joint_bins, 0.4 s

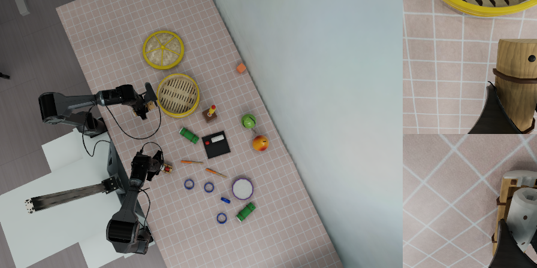R joints 57 111 -74 -10 61 -72, 213 -20 44, 9 -13 -99, 71 71 -3, 24. L joints -9 85 -62 0 69 -9, 266 256 129, 2 -1 -100, 1 -100 1, 38. Camera 407 -88 1199, 5 11 -99, 91 -42 0

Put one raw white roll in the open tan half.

127 130 134 122 121 133 56 128 128 128 128 128 128 80
